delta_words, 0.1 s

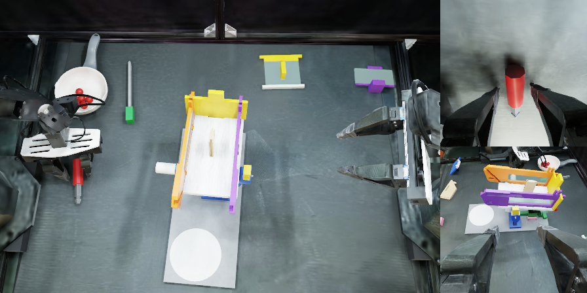R 173 563 197, -87 48 9, 11 0 99, 45. L -316 855 251, 4 96 -27, 99 0 13, 36. Camera 868, -1 94 35, 100 1 0

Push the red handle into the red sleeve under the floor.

R right 0 tipaway 0 open 1 L right 0 close 36
